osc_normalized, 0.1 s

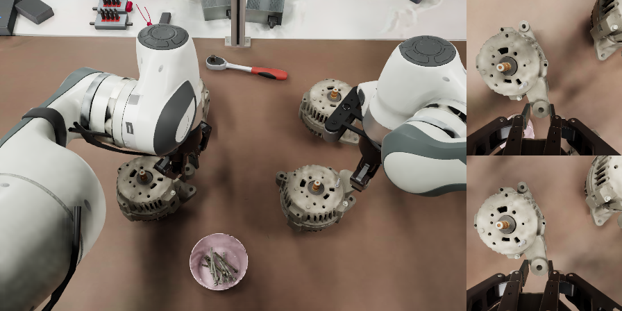R 425 -252 158, 0 -1 -100, 80 -60 0, 34. L 442 103 157, -1 1 -100, 80 -61 -1, 35. Camera 0 0 911, 53 1 -84, 2 -100 0

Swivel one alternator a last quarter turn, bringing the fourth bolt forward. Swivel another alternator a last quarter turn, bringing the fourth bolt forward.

[-0.067, 0.011, 0.001, 0.000, 0.001, -0.188, 1.00, -0.068, 0.010, 0.001, -0.004, 0.002, -0.192, 1.00]
